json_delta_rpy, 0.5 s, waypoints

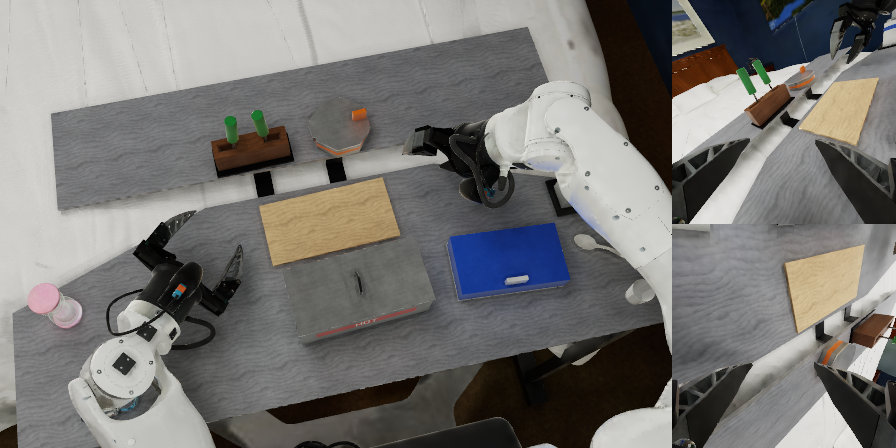R 510 -183 197, 35 46 -82, 22 80 55, 81. L 448 169 205, 75 -57 -34, -67 -63 -40, 81. Camera 72 65 1143, 35 -8 -93, -22 -98 0

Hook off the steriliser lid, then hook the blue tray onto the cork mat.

{"right": {"position": {"x": -0.4, "y": 0.1, "z": 27.9}, "rotation": {"roll": -2.2, "pitch": -4.0, "yaw": 7.0}}, "left": {"position": {"x": 0.3, "y": 0.4, "z": 19.1}, "rotation": {"roll": 10.0, "pitch": -9.1, "yaw": -10.1}}}
